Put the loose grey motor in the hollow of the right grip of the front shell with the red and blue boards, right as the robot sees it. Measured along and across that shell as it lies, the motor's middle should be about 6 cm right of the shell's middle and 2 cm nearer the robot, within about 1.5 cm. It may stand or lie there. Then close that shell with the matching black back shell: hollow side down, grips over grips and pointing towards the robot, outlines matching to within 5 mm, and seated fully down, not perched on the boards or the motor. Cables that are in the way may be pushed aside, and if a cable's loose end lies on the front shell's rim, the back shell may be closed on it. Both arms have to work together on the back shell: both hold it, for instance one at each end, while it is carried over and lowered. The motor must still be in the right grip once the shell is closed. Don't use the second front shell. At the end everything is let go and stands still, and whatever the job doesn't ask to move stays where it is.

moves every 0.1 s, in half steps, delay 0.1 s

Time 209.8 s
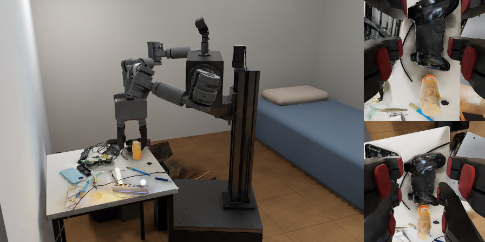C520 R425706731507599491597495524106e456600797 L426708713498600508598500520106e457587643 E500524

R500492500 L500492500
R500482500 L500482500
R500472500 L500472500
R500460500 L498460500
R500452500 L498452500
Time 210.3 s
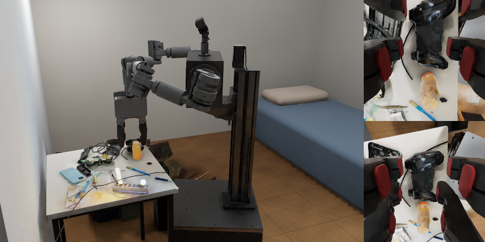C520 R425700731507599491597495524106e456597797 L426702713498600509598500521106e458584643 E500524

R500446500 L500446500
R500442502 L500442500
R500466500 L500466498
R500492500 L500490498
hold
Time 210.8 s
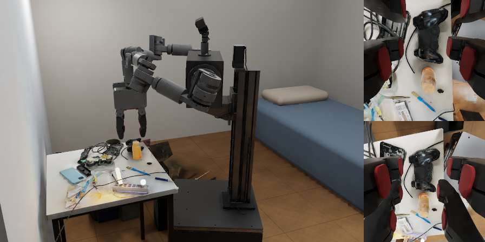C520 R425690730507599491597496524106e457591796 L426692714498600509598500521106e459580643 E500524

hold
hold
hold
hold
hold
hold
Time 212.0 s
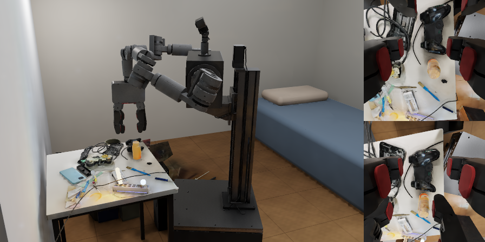C520 R425690730507599491597496524106e457591796 L423682707496600507598503518106e459574638 E500524

L489488476
L489488476500500504500
L489488476
L489488476498502502500
L491494486
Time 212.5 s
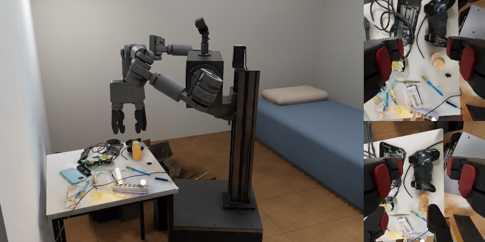C520 R425690730507599491597496524106e457591796 L421679701494600506598505517106e457571632 E500524

L493498484
L491498478
L487498475500502502500
L487500475
L489500474498500502500
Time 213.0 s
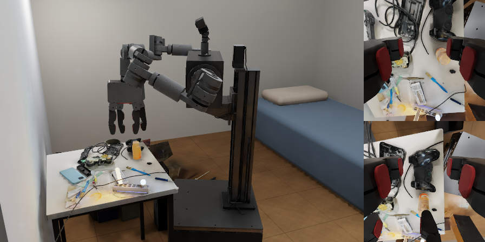C520 R425690731507599491597496524106e457591796 L418679695493600506599506516106e456570628 E500524

L489498474498500504500
L487498475
L489498482
L491500482498502502500
L491500476
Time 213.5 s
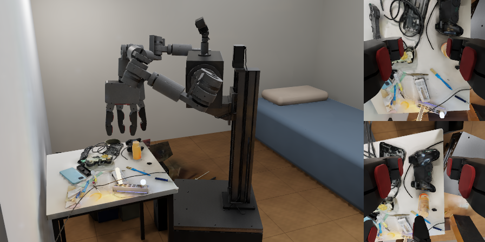C520 R425690731507599491597496524106e457591796 L416678690491599505598508515106e455569622 E500524

L489500474
L487500475500502502500
L487500475
L489500474498502502500
L489500474
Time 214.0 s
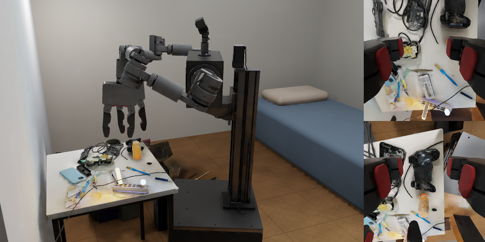C520 R425690731507599491597496524106e457591796 L412678683489599504599510514106e454569617 E500524

L491500482
L489500482500500502500
L489502476498502504500
L489500474
L489500474
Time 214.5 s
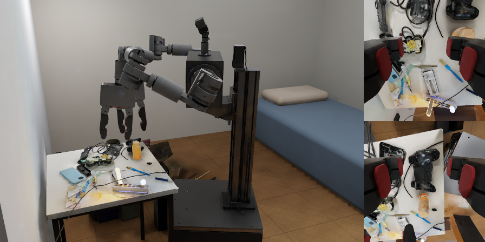C520 R425690731507599491597496524106e457591796 L410679677487599503599512512106e453568612 E500524

L487500475500502502500
L487500475
L487500475
L491500480498500502500
L491502482
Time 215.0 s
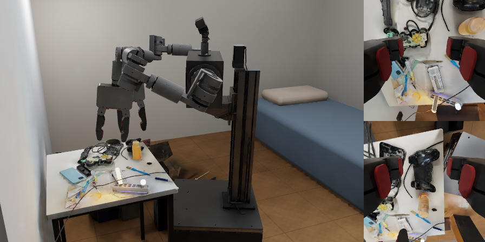C520 R425690731507599491597496524106e457591796 L406678670486599503598514511106e453568606 E500524

L489502478500502502500
L487502475
L487502475498502502500
L487502475
L487502477
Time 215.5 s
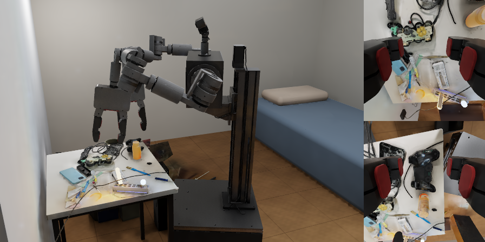C520 R425690731507599491597496524106e457591796 L403679664484599502598516510106e453569602 E500524

L487502477498500502500
L491502482
L491502482500502502500
L487502479
L487504475500502502500
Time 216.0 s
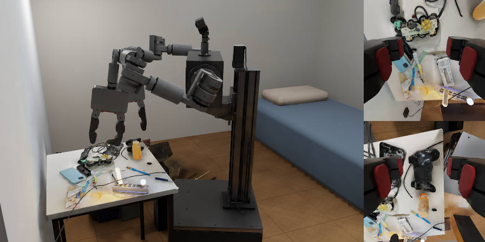C520 R425690731507599491597496524106e457591796 L400679659482598502598518508106e453569598 E500524

L487504475498502502500
L487504477
L487504477500500502500
L487504475500500504500
L489502482
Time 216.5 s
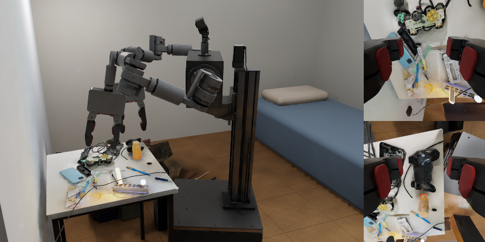C520 R425690731507599491597496524106e457591796 L396680652480598501598520507106e454570593 E500524

L489502484498502502500
L487504481
L487504477
L487504475498502502500
L487504477
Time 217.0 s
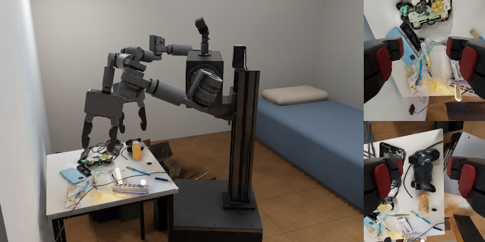C520 R425690731507599491597496524106e457591796 L393681646478598500597522506106e454571589 E500524

L485504477
L485504477500502502500
L491504484
L491504484
L489504478498500502500
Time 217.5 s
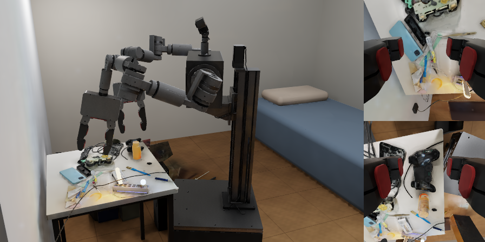C520 R425690731507599491597496524106e457591796 L390682641477597500597523504106e454572585 E500524

L487504477
L485504477498502502500
L487504477
L487504475500502502500
L487504477
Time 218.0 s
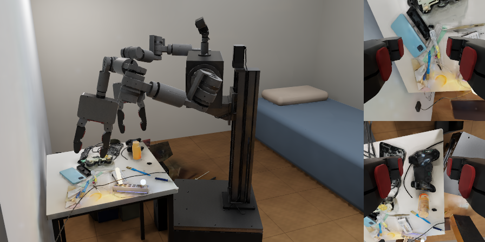C520 R425690731507599491597496524106e457591796 L386683635475597499597525503106e455574582 E500524

L487504477498502502500
L487504477
L485504477500500504500
L487506477
L485504475498502502500
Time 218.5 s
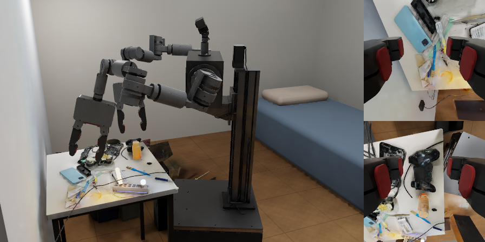C520 R425690731507599491597496524106e457591796 L383684628473596499596527502106e456575578 E500524

L487504477
L487504479498502502500
L487506479
L489508478
L489508476
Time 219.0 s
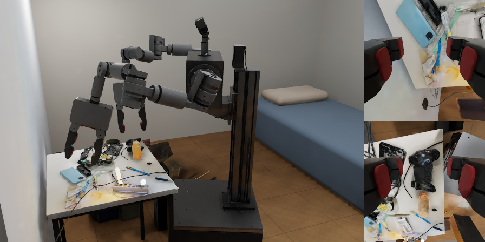C520 R425690731507599491597496524106e457591796 L380685623472596498596528500106e457577575 E500524

L487508477
L487510477
L489510476
L491506482
L491508482
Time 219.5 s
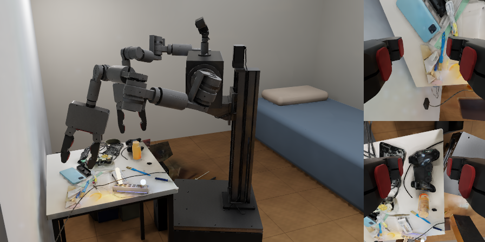C520 R425690731507599491597496524106e457591796 L376687617472596498596528500106e457579572 E500524

L491512478
L489512476
L489512478
L491512482
L493510482
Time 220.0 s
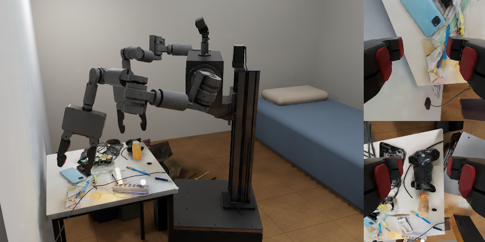C520 R425690731507599491597496524106e457591796 L374690611472596498596528500106e458581570 E500524

L493508484
L496506490
L496506492
L496508490
L496508490
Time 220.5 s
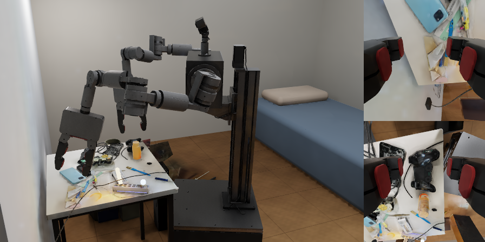C520 R425690731507599491597496524106e457591796 L372692608472596498596528500106e458582569 E500524

L498508490
L498506490
L498506492
L498506494
L498504494
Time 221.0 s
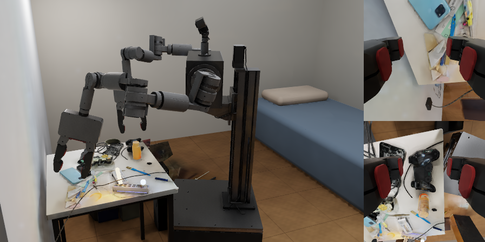C520 R425690731507599491597496524106e457591796 L371694606472596498596528500106e458583569 E500524

L498504494
L498504494
L498504494
L498504496
L498504496
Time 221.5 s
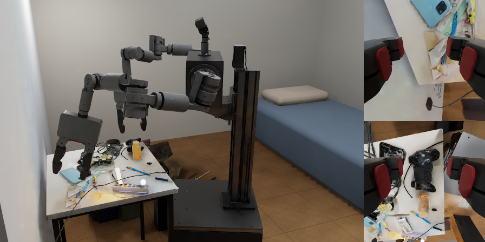C520 R425690731507599491597496524106e457591796 L371695605472596498596528500106e458584568 E500524

L498504496
L500502496
L500502498
L498504496
L498504496
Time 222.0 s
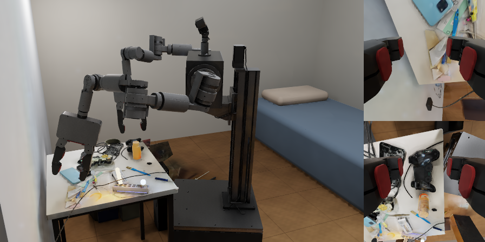C520 R425690731507599491597496524106e457591796 L370696604472596498596528500106e458584568 E500524

L500502498
L500502496
L498504496
L498504496
hold
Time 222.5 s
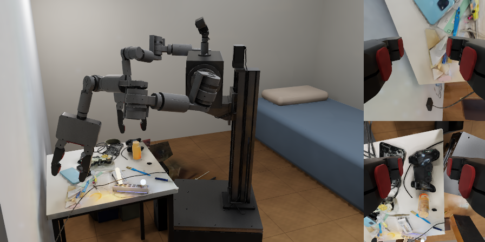C520 R425690731507599491597496524106e457591796 L370696603472596498596528500106e458585568 E500524

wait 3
L502502500
L502504500
L500504500
L500504502
L500504502
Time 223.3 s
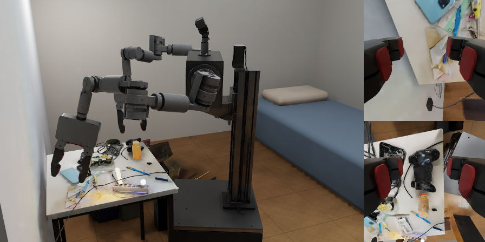C520 R425690731507599491597496524106e457591796 L370697602472596498596528500106e458585568 E500524

L500504500
L500506500
L500504502
L500504502
L500504500
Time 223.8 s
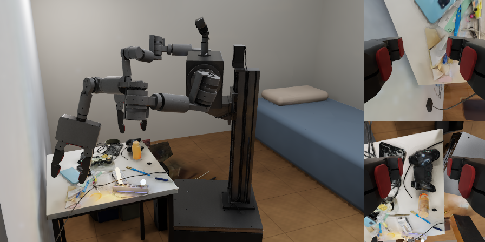C520 R425690731507599491597496524106e457591796 L370698602472596498596528500106e458586568 E500524

L502506500
L500504500
L500504500
L500504502
L500506502
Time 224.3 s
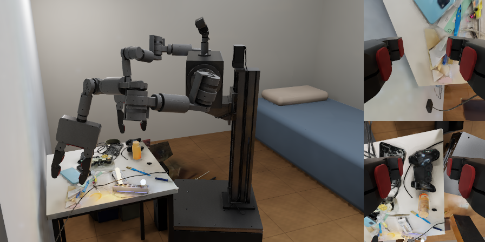C520 R425690731507599491597496524106e457591796 L370699603472596498596528500106e458586568 E500524

L500506500
hold
L500502500
L500504500
L500504500
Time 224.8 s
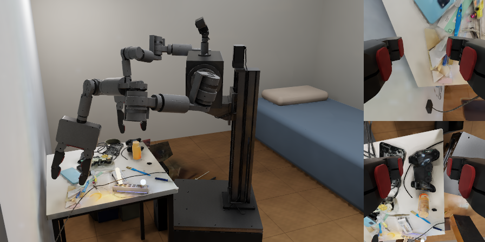C520 R425690731507599491597496524106e457591796 L370700603472596498596528500106e458587568 E500524

L502504502
L502506500
L500506500
L500504500
L500504500
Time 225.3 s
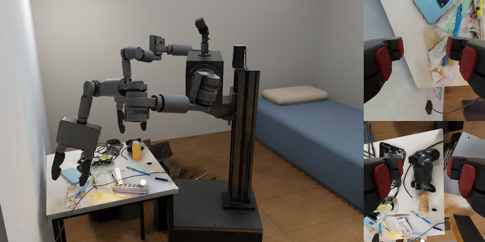C520 R425690731507599491597496524106e457591796 L370702603472596498596528500106e458587568 E500524

L500504500
L500504500
L500504502
L500506500
L500506500
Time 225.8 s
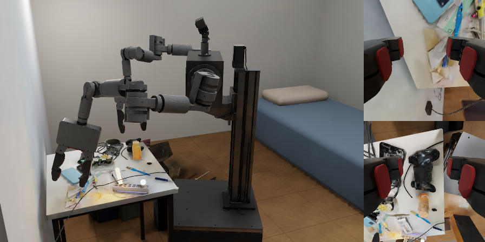C520 R425690731507599491597496524106e457591796 L370703603472596498596528500106e457588568 E500524

L500504500
hold
L500502502
L500504502
L502504500
L500504500
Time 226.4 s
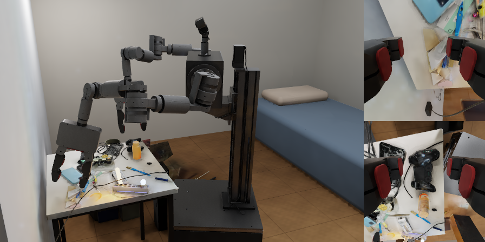C520 R425690731507599491597496524106e457591796 L370704603472596498596528500106e457588568 E500524

hold
L500504500
hold
L500504500
hold
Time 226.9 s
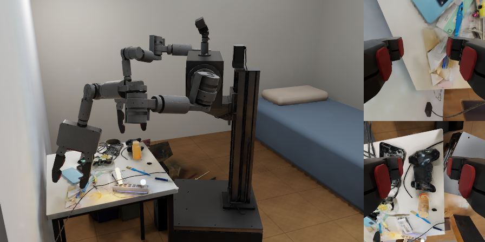C520 R425690731507599491597496524106e457591796 L370705603472596498596528500106e457589568 E500524

L500504500
L500504502
L500504502
hold
L500504500
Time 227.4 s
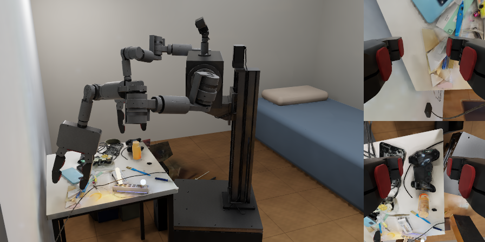C520 R425690731507599491597496524106e457591796 L370706603472596498596528500106e457589568 E500524

hold
hold
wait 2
L504500502
L510498504
L512500503
